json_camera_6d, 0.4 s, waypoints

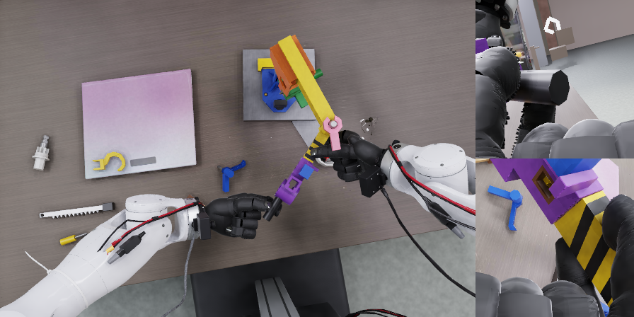R 145 -10 947, -94 -33 3, -1 -5 -100, 24, tips 11 -124 195, 14 -160 190, -3 -123 118, 10 -123 107, 23 -120 99. L 68 92 945, 78 -37 -51, 62 42 66, 17, tips -17 127 194, -18 152 192, -27 122 116, -12 121 111, 6 120 104. Camera 1167, 0 -8 -100
{"right": {"position": [0.145, -0.010, 0.947], "rotation": [-0.328, 0.944, -0.039, -0.012, -0.046, -0.999], "gripper": 0.024, "thumb": [0.011, -0.124, 0.195], "index": [0.014, -0.160, 0.190], "middle": [-0.003, -0.123, 0.118], "ring": [0.010, -0.123, 0.107], "little": [0.023, -0.120, 0.099]}, "left": {"position": [0.068, 0.092, 0.945], "rotation": [0.027, 0.830, -0.557, 0.624, 0.421, 0.658], "gripper": 0.017, "thumb": [-0.017, 0.127, 0.194], "index": [-0.018, 0.152, 0.192], "middle": [-0.027, 0.122, 0.116], "ring": [-0.012, 0.121, 0.111], "little": [0.006, 0.120, 0.104]}}

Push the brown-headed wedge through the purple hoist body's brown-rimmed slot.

{"right": {"position": [0.147, -0.012, 0.947], "rotation": [-0.333, 0.942, -0.038, -0.012, -0.045, -0.999], "gripper": 0.000, "thumb": [0.010, -0.124, 0.195], "index": [0.014, -0.160, 0.190], "middle": [-0.003, -0.123, 0.118], "ring": [0.010, -0.123, 0.107], "little": [0.024, -0.120, 0.099]}, "left": {"position": [0.068, 0.094, 0.946], "rotation": [0.022, 0.826, -0.564, 0.621, 0.431, 0.655], "gripper": 0.029, "thumb": [-0.019, 0.125, 0.195], "index": [-0.019, 0.154, 0.193], "middle": [-0.027, 0.122, 0.116], "ring": [-0.012, 0.121, 0.111], "little": [0.006, 0.120, 0.104]}}
